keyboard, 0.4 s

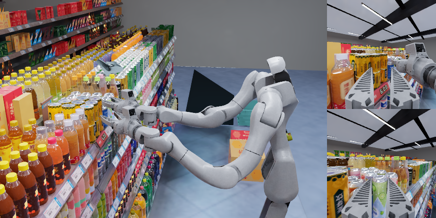R -304 605 1794, -71 1 70, 70 0 71, 53. L -260 608 1568, -63 0 78, 78 0 63, 65. Base. Camera 733, 0 34 94, 100 0 0

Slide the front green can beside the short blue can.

R> a7 r1 w2 x8
